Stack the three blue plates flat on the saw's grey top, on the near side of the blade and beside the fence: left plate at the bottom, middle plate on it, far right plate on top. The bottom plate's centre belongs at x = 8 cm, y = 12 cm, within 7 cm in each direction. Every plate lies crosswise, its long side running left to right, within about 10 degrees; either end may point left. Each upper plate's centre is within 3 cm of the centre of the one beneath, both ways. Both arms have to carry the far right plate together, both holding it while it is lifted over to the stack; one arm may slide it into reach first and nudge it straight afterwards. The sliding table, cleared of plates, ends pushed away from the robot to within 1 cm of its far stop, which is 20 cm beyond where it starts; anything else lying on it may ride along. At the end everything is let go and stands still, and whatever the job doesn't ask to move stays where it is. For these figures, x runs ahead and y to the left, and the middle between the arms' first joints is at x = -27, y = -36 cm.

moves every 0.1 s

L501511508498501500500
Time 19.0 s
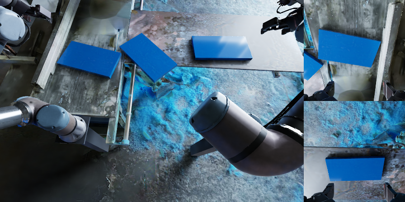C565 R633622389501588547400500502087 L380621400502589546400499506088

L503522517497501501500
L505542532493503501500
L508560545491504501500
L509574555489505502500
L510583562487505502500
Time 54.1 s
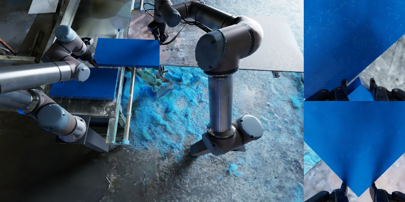C565 R512701449501600500431501572042 L410700402508597524428489569045

R409500452 L417499456
R411500448 L420499452
R413500445 L422500449
R416500441 L424500446500501499490
R417500439500501501490 L426500443
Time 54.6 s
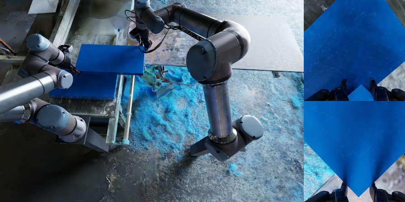C565 R487701434501600500431501572042 L385700388508597524428489569045

R419500437 L427500441
R420500436 L428500440
R422499437 L431500441
R425499439 L434500443
R433502445 L442503449
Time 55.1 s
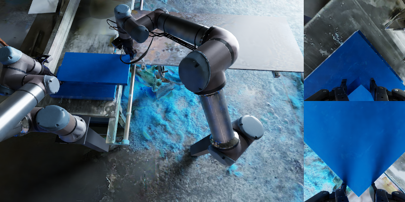C565 R465701416501600500432501573042 L363700370509597523428490569045

R441505451 L450505455
R450510459 L459511463
R456515465 L465515468
R467519474 L476520477
R475522481 L484523485
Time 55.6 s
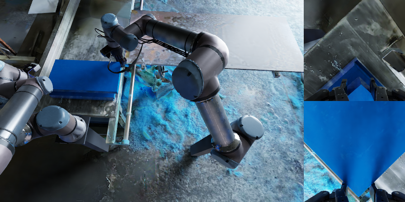C565 R452704404501600500432501573042 L350704358509597523428490569045

R483521488 L491522491
R489518492 L496520496
R492513494 L500514498
R494509496 L501509500
R494505496 L502505500
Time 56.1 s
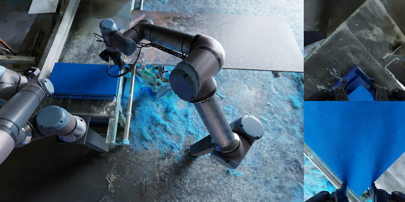C565 R450709403501600500432501573041 L348709357509597524428490569044

R495502497 L502503501
R495501497 L503502501
R495501497 L503501501
R495500497 L503501501
R495500497 L503500501
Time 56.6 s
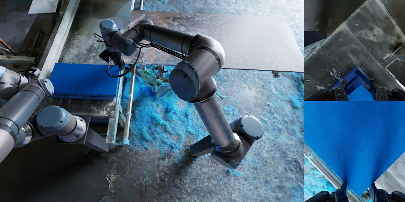C565 R450710403501600500432501573041 L348709357509597524428490569044

R498500498500500501518 L499500499501501499516
R502500500500500501518 L495500498501501499516
R503488500500500501518 L495490497501501499516
R503474501500500501518 L495479498500501499517
R517463505500495500510 L496462498500501500513
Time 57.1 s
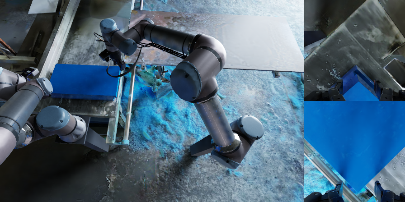C565 R451707403500600500431500573059 L347707356510596524429490570060

R530459507500491500500 L498447497
R553474512500481500500 L499434495500500500517
R574494515500474500500 L499425493500500500517
R590512517500468500495 L500429491500500500527
R599524519500465500495 L500434490499500500527
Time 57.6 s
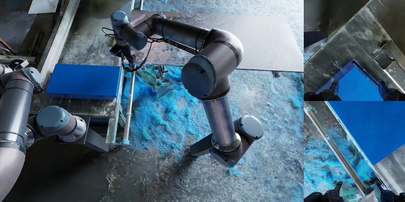C565 R467702407500600500418500558059 L347688355510596525429489570075

R604530519500464500493 L500453491499500500514
R607534520500463500490 L500470493499500500511
R607536520500463500500 L500484496
R607537520500462500500 L500493498
R591545520500468500500 L500497499
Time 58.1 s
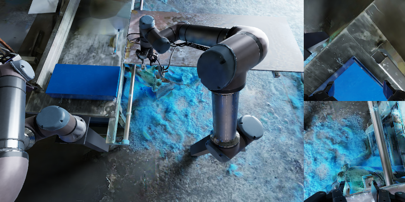C565 R499712413500600500403500523049 L347678354510597524429490570087

R576552519500474500500
R552557517500483500500
R532559515500489500500
R518550512500494500500
R509537511
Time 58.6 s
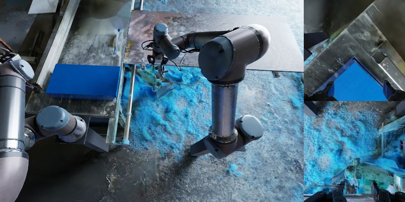C565 R514727419500600500400500505048 L347678353510597524429490570087

R505524510
R503514510
R502508510
R501504511
R501503509
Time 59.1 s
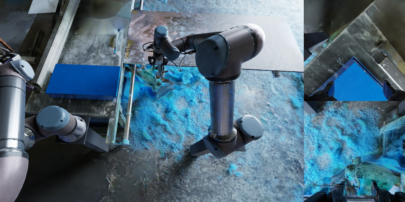C565 R514731421499600500400499504048 L347678353510597524429490570087

R501502508
R501502505
R500502502
R500502502
R500501502
R500501501
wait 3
R501501501
hold
R501501503
R501501504
R501501508
R501501511
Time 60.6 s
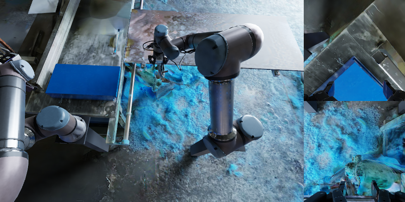C565 R515731423499600500400499504048 L347678353510597524429490570087

R501501517
R502501522
R502501528
R502500534
R503500540
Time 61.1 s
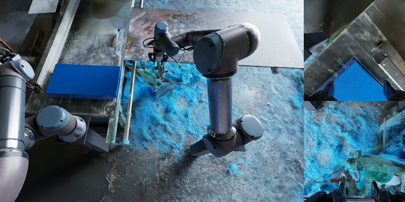C565 R515731430500600500400500504048 L347678353510597524429490570087

R503500544
R503500549
R503500552
R503500555
R504500556
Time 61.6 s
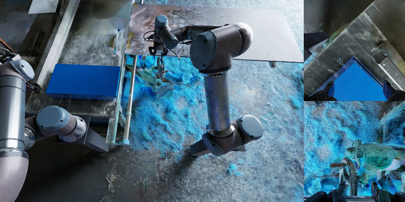C565 R515731444500600500400500504048 L347678353510597524429490570087

R504500555
R504501554
R503501550
R503501547
R503501541
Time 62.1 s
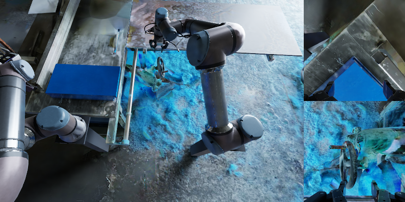C565 R516731460499600500400499504048 L347678353510597524429490570087

R503501536
R502501530
R502502524
R502502518
R501502513
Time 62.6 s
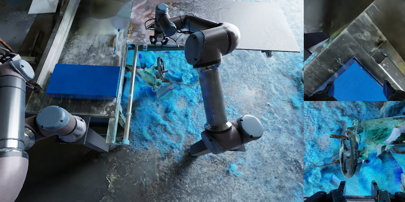C565 R516731468499600500400499504048 L347678353510597524429490570087

R501502509
R501502506
R501501503
R501501502
hold
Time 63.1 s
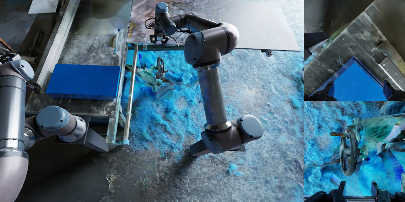C565 R517731470500600500400500504048 L347678353510597524429490570087

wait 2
R500495491
R499490482
R499473473500500499515
R497456466500500500515
R496442464500500500530
R497433464500500500530
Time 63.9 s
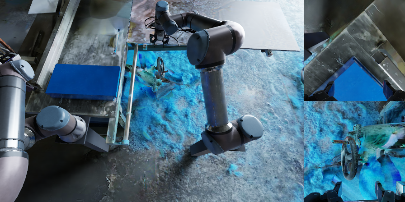C565 R517723463500600500400500504063 L347678353510597524429490570087

R497436469500500500525
R497442473500500500523
R498458481500500500510
R498473487500500500508
R499484492
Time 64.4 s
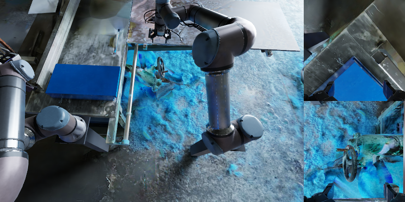C565 R516708456500600500400500504087 L347678353510597524429490570087

R499491495
R499495496
R499497497
R499498498
R499499498
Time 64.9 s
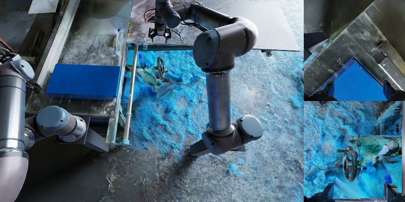C565 R516707455500600500400500504087 L347678353510597524429490570087

hold
hold
hold
hold
hold
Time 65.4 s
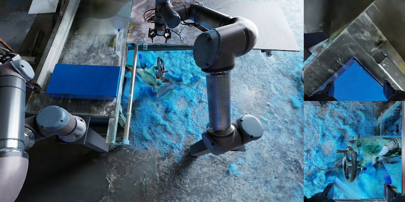C565 R516707455500600500400500504087 L347678353510597524429490570087

hold
hold
hold
hold
hold
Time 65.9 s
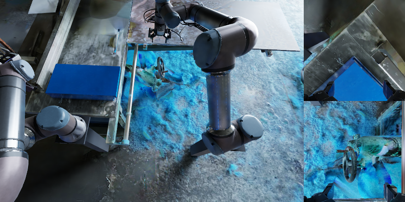C565 R516707455500600500400500504087 L347678353510597524429490570087

hold
hold
hold
hold
hold
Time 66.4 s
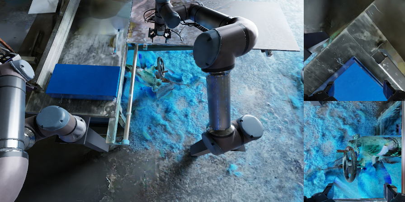C565 R516707455500600500400500504087 L347678353510597524429490570087

done
